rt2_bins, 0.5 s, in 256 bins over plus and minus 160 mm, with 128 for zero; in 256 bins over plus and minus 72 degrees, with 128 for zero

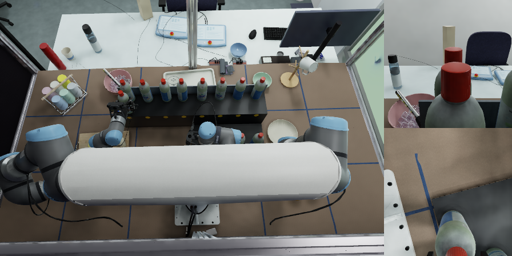R 249 -53 212, -1 0 -100, 96 -27 -1, 58. L 551 401 298, 94 -1 -34, -1 -100 0, 57. Camera -149 16 1496, 39 0 -92, -3 -100 -1

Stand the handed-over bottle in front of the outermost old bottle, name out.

0 128 128 128 128 128 129 238 128 128 128 128 128 128 0
